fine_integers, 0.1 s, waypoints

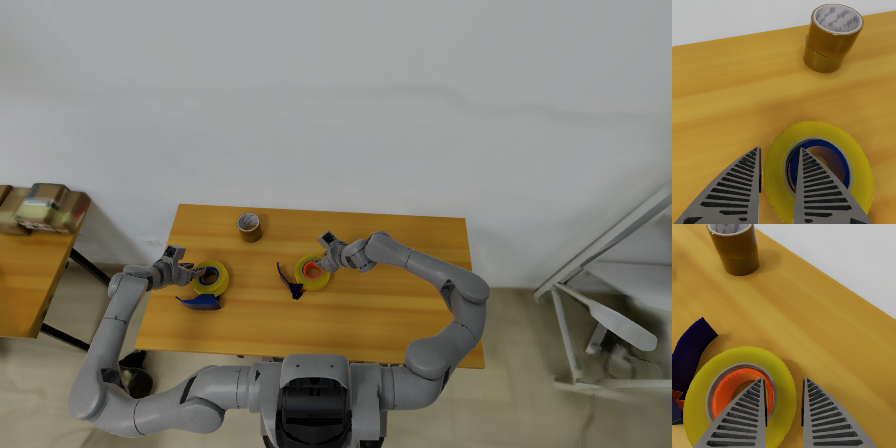R 512 14 72, 38 37 -85, 70 -71 0, 42. L 466 467 72, 50 -18 -84, -34 -94 0, 42. Camera -127 -32 1378, 52 0 -86, 1 -100 1
51204,1364,7188,-26193,-10781,-7522,4210,46649,46711,7215,28865,-5100,8387,4211

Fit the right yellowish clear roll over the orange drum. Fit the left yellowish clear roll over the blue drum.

51169,1235,7121,-26288,-10727,-7469,4431,46557,46530,7175,28815,-5146,8353,4421
